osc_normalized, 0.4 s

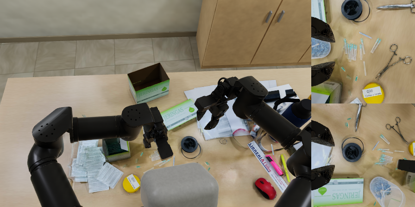R 485 -152 159, -16 27 -95, 85 53 1, 43. L 396 54 131, 1 -1 -100, -37 93 -1, 44. Camera 2 36 1196, 49 2 -87, 2 -100 -1

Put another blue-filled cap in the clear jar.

[-0.036, -0.278, -0.047, -0.056, -0.053, 0.144, 0.05, -0.081, -0.130, -0.098, 0.007, 0.000, -0.139, 0.05]
